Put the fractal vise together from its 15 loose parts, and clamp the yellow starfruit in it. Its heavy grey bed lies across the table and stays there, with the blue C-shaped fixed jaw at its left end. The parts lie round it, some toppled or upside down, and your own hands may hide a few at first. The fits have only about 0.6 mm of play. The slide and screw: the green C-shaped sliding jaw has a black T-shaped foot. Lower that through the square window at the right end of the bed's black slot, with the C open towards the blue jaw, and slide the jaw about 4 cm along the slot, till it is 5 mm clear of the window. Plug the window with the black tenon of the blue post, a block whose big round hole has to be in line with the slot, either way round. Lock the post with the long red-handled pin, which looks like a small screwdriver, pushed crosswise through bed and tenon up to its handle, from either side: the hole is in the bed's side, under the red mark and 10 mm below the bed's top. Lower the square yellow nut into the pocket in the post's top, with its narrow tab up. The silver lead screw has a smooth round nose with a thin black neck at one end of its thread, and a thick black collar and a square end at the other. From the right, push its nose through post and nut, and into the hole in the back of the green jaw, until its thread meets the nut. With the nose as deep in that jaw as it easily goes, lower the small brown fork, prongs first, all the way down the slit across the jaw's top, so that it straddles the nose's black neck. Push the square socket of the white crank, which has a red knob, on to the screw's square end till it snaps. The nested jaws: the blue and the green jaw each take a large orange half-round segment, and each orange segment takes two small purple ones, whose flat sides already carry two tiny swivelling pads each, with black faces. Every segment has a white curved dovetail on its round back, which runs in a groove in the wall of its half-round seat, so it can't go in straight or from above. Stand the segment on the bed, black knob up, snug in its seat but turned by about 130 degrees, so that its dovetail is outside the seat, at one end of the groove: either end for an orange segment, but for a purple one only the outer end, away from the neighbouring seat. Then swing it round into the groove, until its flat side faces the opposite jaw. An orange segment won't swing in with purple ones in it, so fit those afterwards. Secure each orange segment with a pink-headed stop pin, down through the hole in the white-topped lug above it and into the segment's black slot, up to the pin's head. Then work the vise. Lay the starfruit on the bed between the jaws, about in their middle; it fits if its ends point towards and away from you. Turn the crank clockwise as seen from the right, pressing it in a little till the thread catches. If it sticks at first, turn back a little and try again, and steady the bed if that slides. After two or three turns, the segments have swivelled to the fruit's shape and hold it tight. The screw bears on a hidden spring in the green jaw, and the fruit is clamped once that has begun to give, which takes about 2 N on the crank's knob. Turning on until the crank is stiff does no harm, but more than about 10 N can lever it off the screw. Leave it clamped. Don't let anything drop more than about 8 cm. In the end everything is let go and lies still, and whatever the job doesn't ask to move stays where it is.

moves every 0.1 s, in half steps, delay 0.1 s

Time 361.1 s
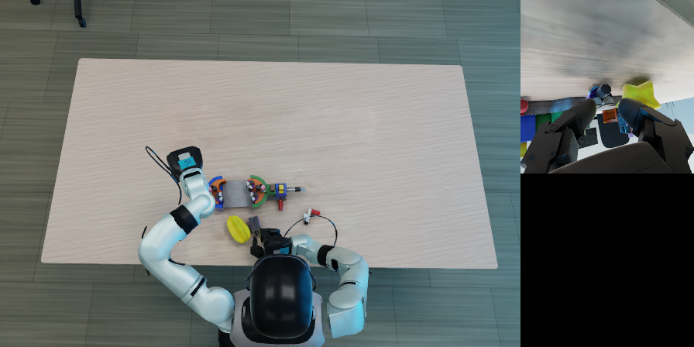C572 R506789295447562558419485443024e567744270 L459734331499600500482500598000e448699276

hold
hold
R497504503
R495508506
